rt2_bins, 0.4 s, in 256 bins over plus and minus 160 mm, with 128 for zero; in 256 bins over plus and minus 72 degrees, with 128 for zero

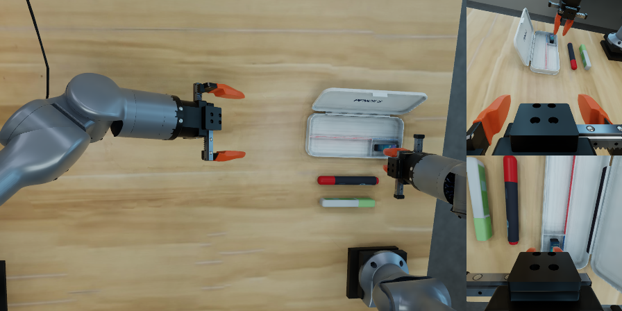R 246 -400 54, 4 0 -100, 100 2 4, 24. L 320 -91 131, -10 -84 -53, -99 1 17, 90. Camera 341 -15 734, -12 -11 -99, 0 -99 11

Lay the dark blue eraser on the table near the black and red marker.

0 138 116 119 128 131 128 195 128 128 128 128 128 128 0
